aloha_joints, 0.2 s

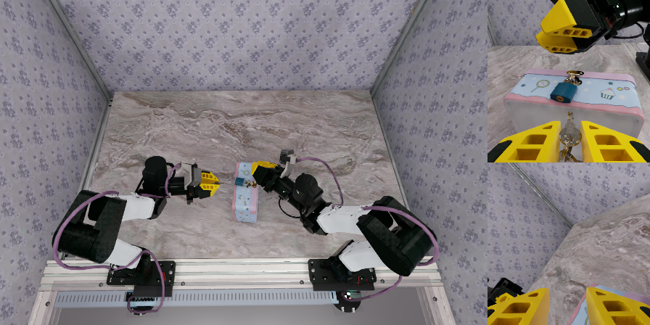R joints 40 79 17 61 -5 41, 279 -51 187, 71 70 -4, 52 -55 -65, 26. L joints -15 84 20 48 67 18, 234 80 151, 11 -99 -12, -99 -11 -3, 14. Camera -160 -1 958, 50 -1 -86, -1 -100 0
[-0.265, 1.470, 0.341, 0.835, 1.171, 0.314, 0.15, 0.705, 1.385, 0.290, 1.065, -0.083, 0.714, 0.28]

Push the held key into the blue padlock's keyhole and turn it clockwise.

[-0.265, 1.482, 0.338, 0.845, 1.170, 0.305, 0.12, 0.664, 1.340, 0.364, 0.842, -0.299, 0.496, 0.33]
